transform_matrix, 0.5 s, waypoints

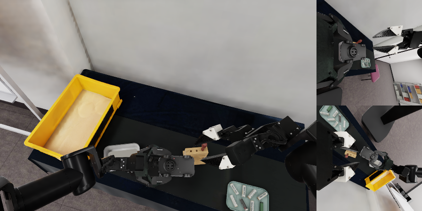R 505 -33 283, 0 53 -85, 65 64 40, 53. L 444 51 220, 38 -82 -43, -92 -28 -26, 76. Camera 179 20 1058, 51 17 -84, 31 -95 0
right matrix: -0.757 0.654 -0.005 0.505 0.552 0.643 0.530 -0.033 0.350 0.398 -0.848 0.283; gripper: 0.053
left matrix: -0.093 -0.922 0.375 0.444 -0.497 -0.284 -0.820 0.051 0.863 -0.263 -0.432 0.220; gripper: 0.076

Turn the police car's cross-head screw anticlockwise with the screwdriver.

right matrix: -0.809 0.588 0.026 0.523 0.526 0.703 0.479 -0.042 0.263 0.401 -0.878 0.291
left matrix: -0.094 -0.922 0.376 0.444 -0.496 -0.284 -0.820 0.051 0.863 -0.264 -0.431 0.220; gripper: 0.036
